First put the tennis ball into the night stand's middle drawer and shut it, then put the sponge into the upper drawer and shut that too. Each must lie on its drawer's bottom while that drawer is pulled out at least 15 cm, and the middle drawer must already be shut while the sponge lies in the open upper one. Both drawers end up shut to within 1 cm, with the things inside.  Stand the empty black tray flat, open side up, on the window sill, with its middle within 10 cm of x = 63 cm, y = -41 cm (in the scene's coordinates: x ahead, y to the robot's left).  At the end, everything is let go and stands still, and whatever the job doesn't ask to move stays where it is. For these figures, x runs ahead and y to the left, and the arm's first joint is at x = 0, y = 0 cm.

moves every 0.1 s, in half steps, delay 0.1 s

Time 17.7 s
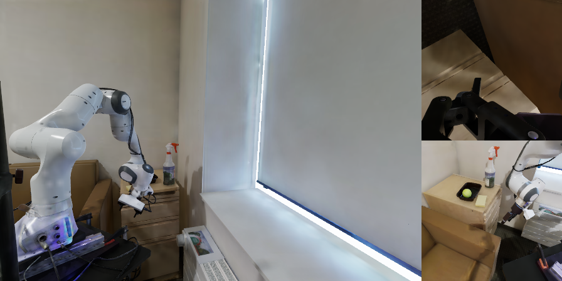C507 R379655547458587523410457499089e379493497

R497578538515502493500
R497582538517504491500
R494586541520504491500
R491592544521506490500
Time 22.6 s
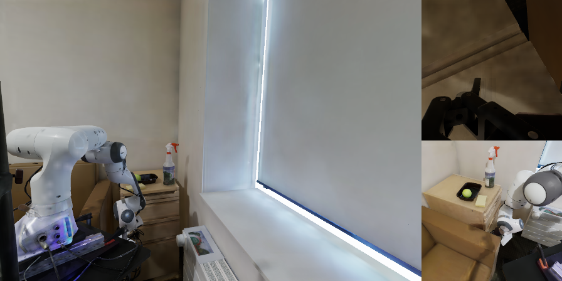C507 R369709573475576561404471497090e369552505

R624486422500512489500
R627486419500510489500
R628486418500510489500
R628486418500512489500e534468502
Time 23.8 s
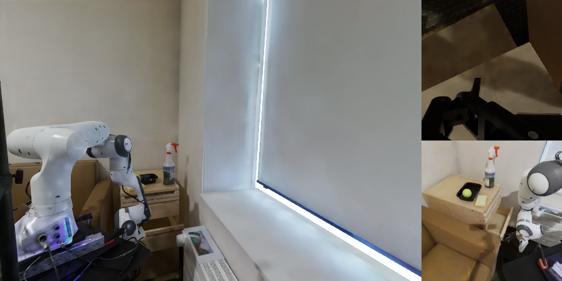C507 R382709541474576559405470497090e375545506

R607482480502512486500
R604482489502512486500
R603482493504512487500
R602482495504512487500
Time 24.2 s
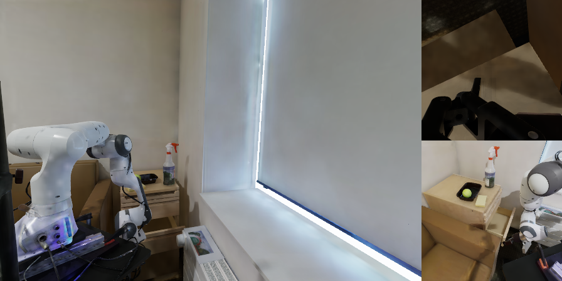C507 R384709537474576559405470497090e375545506

R603482493504512487500e511492500
R603482493504512487500e511494500
R603482496504512487500
R599482503504512487500
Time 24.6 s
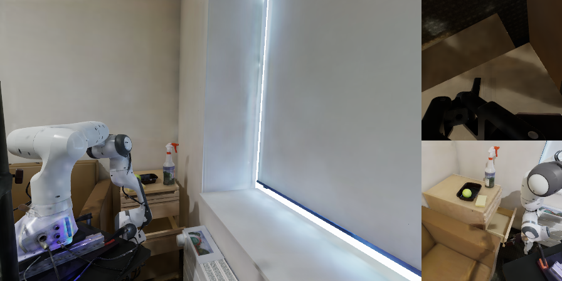C507 R385709534474577559405470497090e375545506

R596482512504512487500
R595482516505512489500
R594482518505512489500
R594482518505512489500
R594482518505512489500
R594482518505512489500
R594482518505512489500
R568486510504510490500
R545490502504506493500
R517492491503502494500
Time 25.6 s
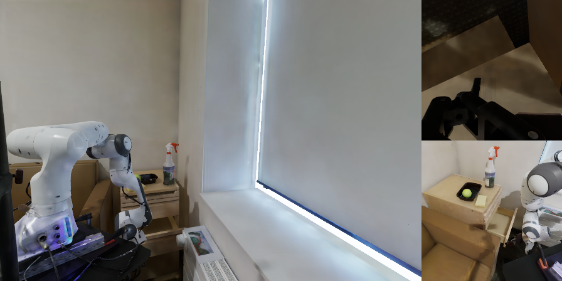C507 R385709533475577559404471497090e375545506

R491496480501498496500
R489490462493500496500
R487482449486504498500e466472509
R503454450479506499500e469440512
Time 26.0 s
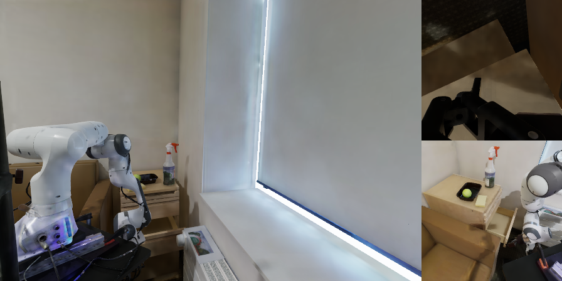C507 R384710528475578557404471498089e373544506

R519424457472508501500
R532380487470504505500
R537344513473500511500
R531326540479498513500
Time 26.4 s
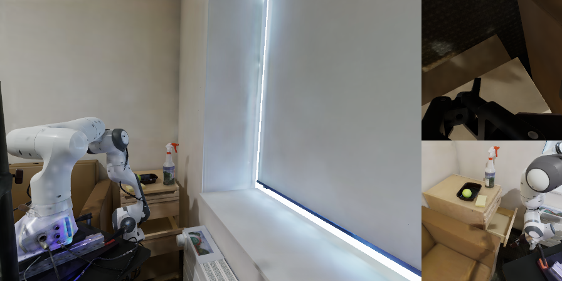C507 R386701525473584546405468502089e371534507

R521362533486500509500
R509366537488500510500
R490376546490500510500
R480372564492500512500
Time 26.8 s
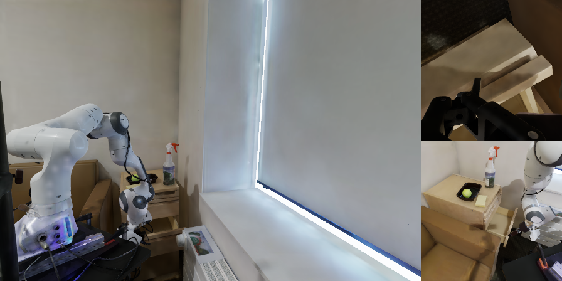C507 R389683532468585542407464502089e371518506

R476366583495498509500
R472362593496498507500
R470360593496498507500
R470360590496498507500
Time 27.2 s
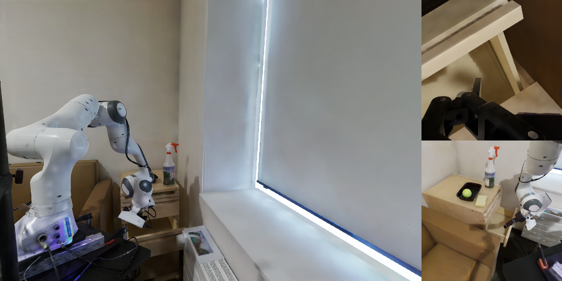C507 R385663549461583540409458500089e370503503

R471360586496500507500
R475360581497500506500
R481360578497500506500
R483358578
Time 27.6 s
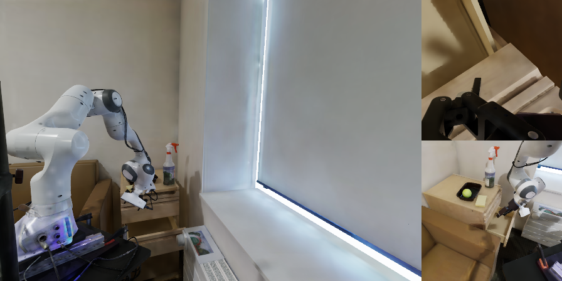C507 R380646562457581540411454499089e367492498

R485364585
R482368594500502497500e483438457
R478386607501502487500e474458469
R476400618502504480500
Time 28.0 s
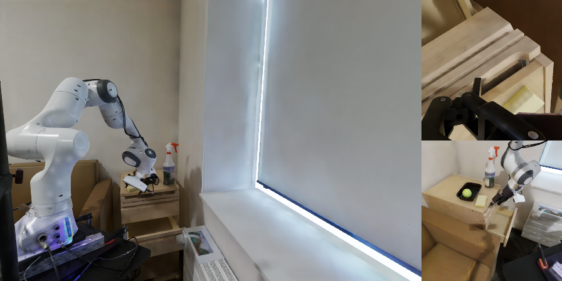C507 R377625578456581540412453497089e363482492

R474428614501504476500
R473452607501504473500
R478470598499504472500
R492486575499504477500
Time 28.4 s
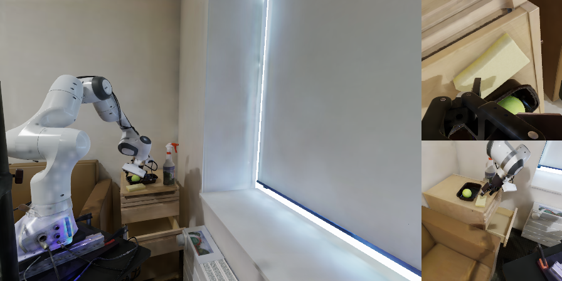C507 R371614594466584541407464497089e358481491

R498494578501504476500
R503498583501504473500
R502494596501504470500
R499496585502504474500
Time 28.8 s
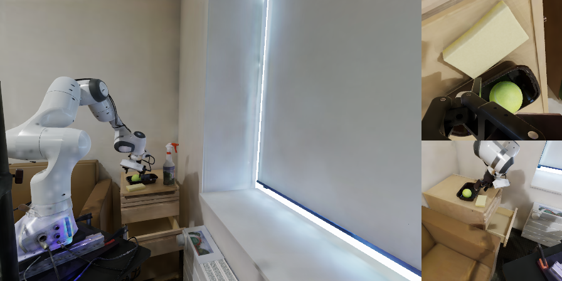C507 R369612602474587541404472497089e353483492

R495500589502504474495
R496504588502506474495
R501506586501506476500
R500506581502504477500
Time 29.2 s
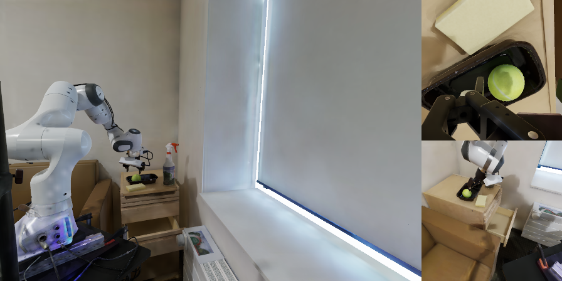C507 R366610614484590542401484498084e346490495

R503506564502504483500
R507514551504504487500
R511520541503504491500
R514522535501504493500
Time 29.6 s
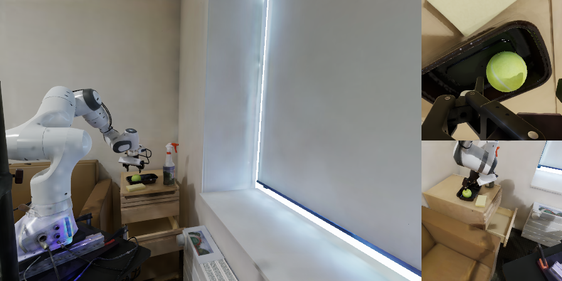C507 R364612620489590542401489498084e343496497

R513520532501502493500
R512518531503502494500e509532517
R511516529e510530515
R509516528
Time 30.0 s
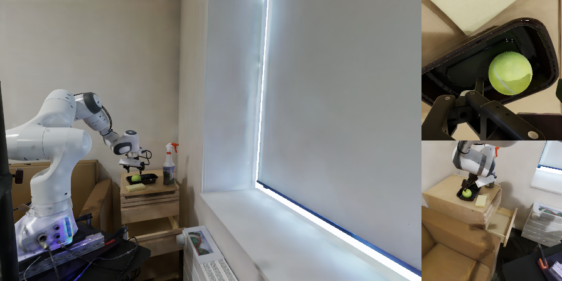C507 R364615622491590542400491498084e342500499

R509514528
R506508525
R506504522
R506500520
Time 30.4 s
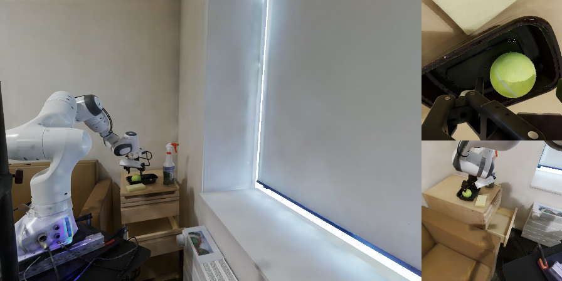C507 R364617624491590542400492498084e342502500

R508500518
R509500517
R507500513
R504502510
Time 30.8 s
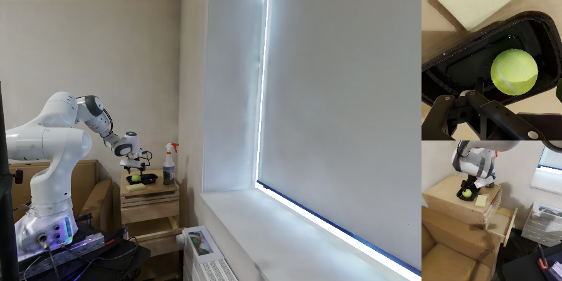C507 R365617625492590543400492499084e343503501

R502500504
hold
hold
hold
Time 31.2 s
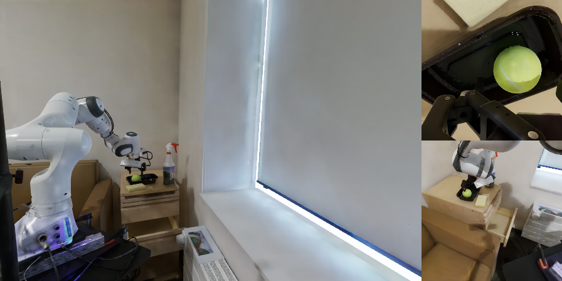C507 R365617626492590543400492499084e344504501

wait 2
R496518507
R493536516
R491548521
R492554526
R495550526
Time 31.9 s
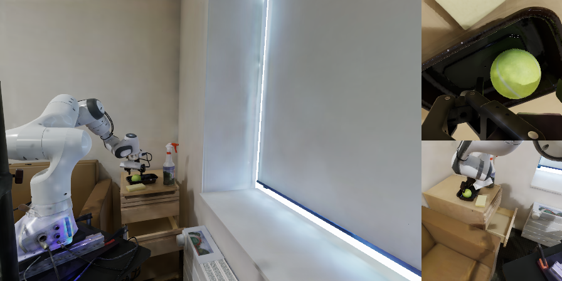C507 R364621627492590543400492499084e344507502

R498534523500500497500
R499526521
R498518520
R499516518
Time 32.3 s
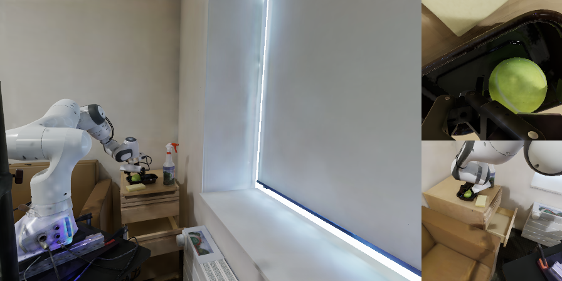C507 R363627629493590542400493499084e344513504

R500516517
R502518516
R500520514
R500516511
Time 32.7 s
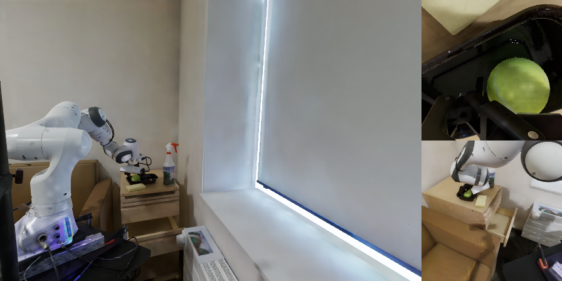C507 R363629631493590543400493500084e344516505

R500510508500500500460
R502506507500500500460
R503500506500500500460
R503500506500498500460
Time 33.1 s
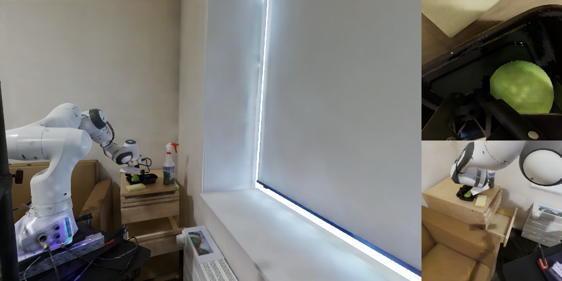C507 R362631632493590543400493500067e344519505

R503500503500498500460
R503502500499498499460
R501504499499498499460
R501504499499498499460
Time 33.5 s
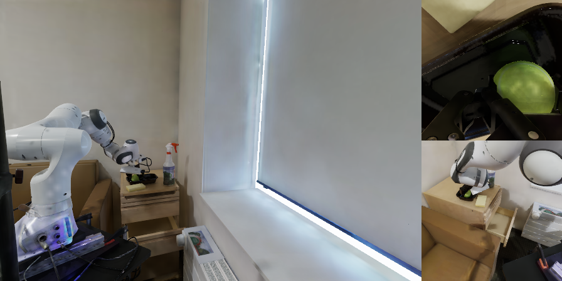C507 R363630632493590543400493500059e345519505

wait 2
R500504497
R500504497
R498504496
R498504496
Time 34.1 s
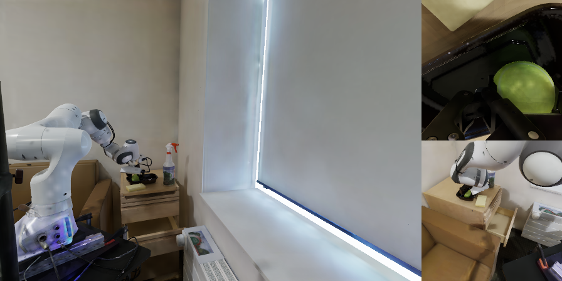C507 R363630633494590543400493499059e345519505

R498502496
R498502496
R500476494
R498450493
R500406489
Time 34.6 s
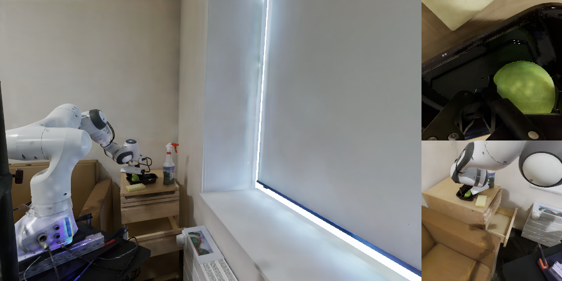C507 R363630633494590543400494499059e344518505

R500362486502500504490
R507366457499498507490
R518388426496494510490
R525420405493490510490
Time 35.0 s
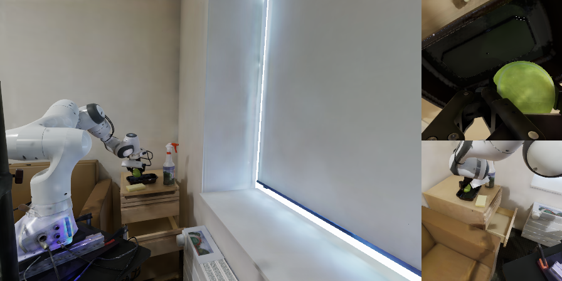C507 R366616633494590543400495497059e344510503

R527456390493486510490e537376458
R526480386492486512490e544392462
R521492388493484513490
R511486413496488510490
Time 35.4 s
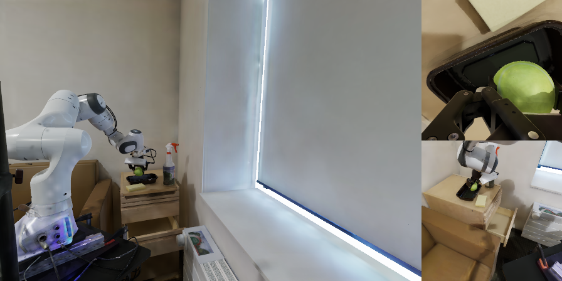C507 R373615621491592538401493493059e347499500

R507482418497486509490
R504482415497486509490
R506484406496484510490
R501480424497488511490
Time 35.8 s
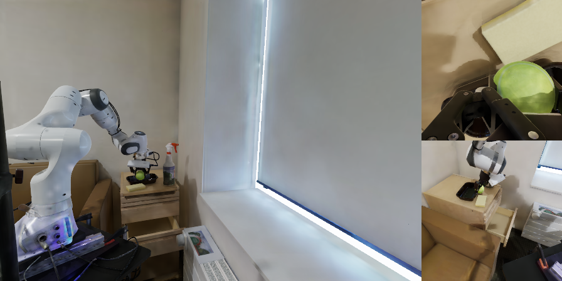C507 R379618610488594533401492487059e351493498

R505478422496488510490
R507476418496486510490
R511478408495484509490
R502476425496488507490
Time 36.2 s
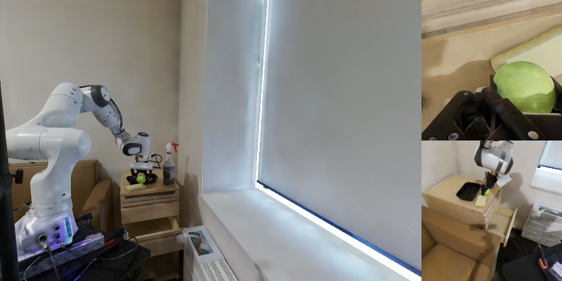C507 R383620599485595528402490482059e354489496

R505476422494488506490
R509478418493486504490
R515482406490484504490
R510480423494488506490e529450464
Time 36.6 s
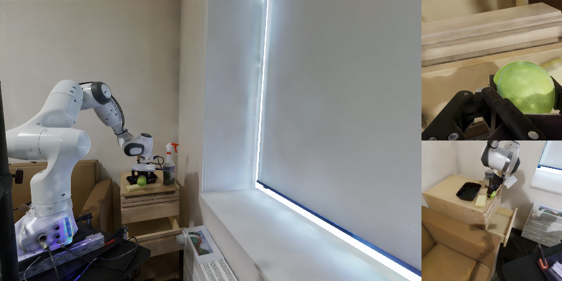C507 R388622589483596522403488477059e357486495

R511490425494486506490e530458471
R508502425493484504490
R508514419492482503490
R499506441496486504490
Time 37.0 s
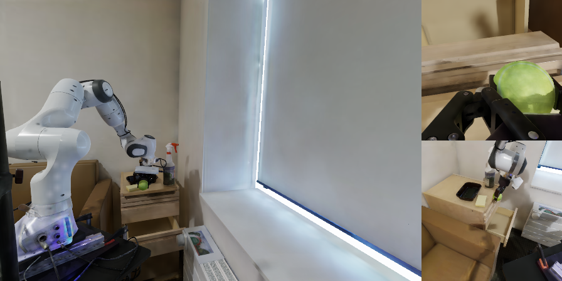C507 R393625578482597515405487472059e359484494

R493522452496484504490
R491538461496484504490
R495558462494482503490
R494548472494486503490
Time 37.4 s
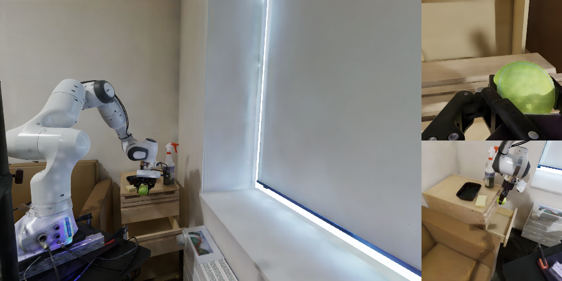C507 R395631570481598509407485467059e361485494

R494558480496486502490
R491564495499486501490
R492574500500484503490e533550526
R492558506500488503490e530540521
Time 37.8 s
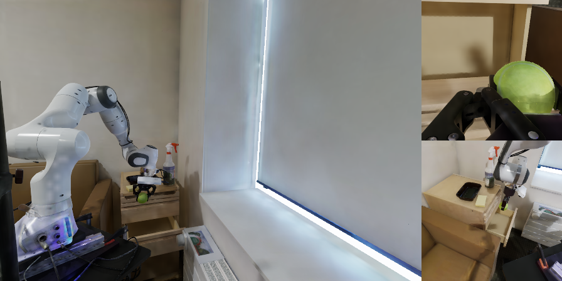C507 R396642564481598502409483462059e363491498

R499564507503488503490
R503566508506488500490
R503576506506486500490
R500560508507488498490
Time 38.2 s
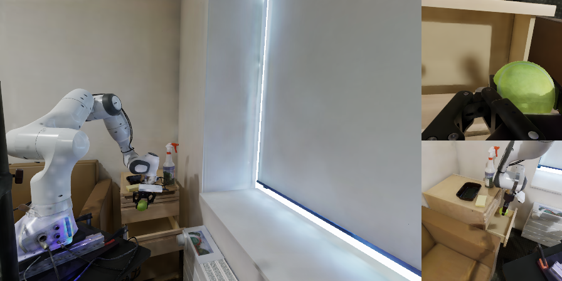C507 R396654561479598498412480457059e366500502

R499564510507488498490
R500568511507488498490
R502576510508486500490
R500558514508490500490
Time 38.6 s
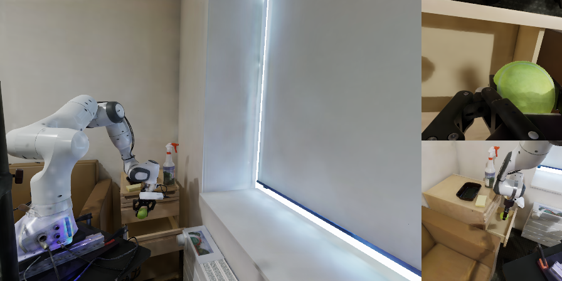C507 R397664558480598495414480453059e368508505

R500564517508492500490
R498570523508494500490
R495576526508494500490
R496586527508496500490e533580506
